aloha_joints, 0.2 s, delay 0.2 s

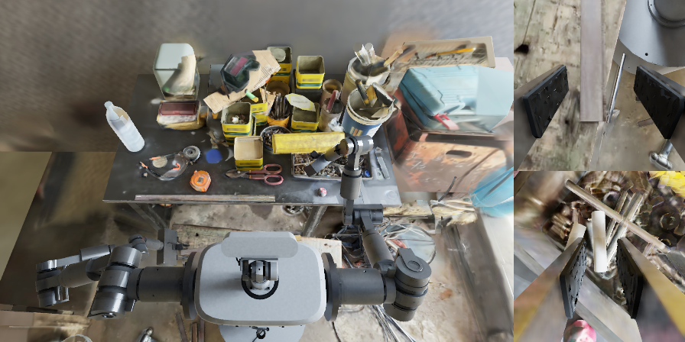R joints 148 -89 -92 -86 19 127 -25, 546 -227 62, 26 23 -94, 64 -77 -1, 23. L joints -78 -31 150 -116 -33 32 29, 237 381 -271, 6 -48 -88, -99 -13 0, 55. Camera -109 -4 1235, 47 2 -88, 1 -100 -1
[-1.367, -0.537, 2.614, -2.024, -0.578, 0.554, 0.508, 0.59, 2.582, -1.555, -1.605, -1.507, 0.337, 2.217, -0.439, 0.25]

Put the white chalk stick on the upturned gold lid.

[-1.367, -0.537, 2.614, -2.024, -0.578, 0.554, 0.508, 0.57, 2.573, -1.556, -1.613, -1.512, 0.331, 2.213, -0.441, 0.22]
